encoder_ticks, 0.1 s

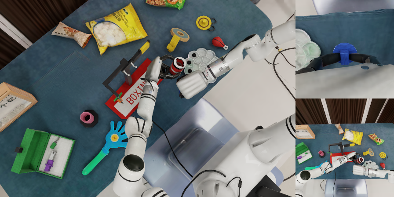R joints 46 -72 5 -86 -134 42 -8, 306 -117 71, 8 3 -100, 7 100 3, 14, tips 2 103 114, -13 118 145, -18 69 92, -34 75 80, -51 77 69. L joints -76 -110 -12 -49 86 30 -66, 393 -148 119, -52 -83 -19, 86 -50 -13, 50, tips 0 92 126, 16 136 147, 20 69 88, 37 74 78, 53 77 69. Camera 256 158 1052, 13 -14 -98, -69 -73 1
2576,1224,2102,1065,523,2530,1952,14,2,103,114,-13,118,145,-18,69,92,-34,75,80,-51,77,69,1182,794,1911,1485,3026,2388,1297,50,0,92,126,16,136,147,20,69,88,37,74,78,53,77,69

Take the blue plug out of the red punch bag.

2580,1211,2102,1067,525,2511,1939,0,2,103,114,-13,118,145,-18,69,92,-34,75,80,-51,77,69,1182,794,1911,1485,3026,2388,1297,0,0,91,126,16,135,147,20,69,88,37,74,78,53,77,69
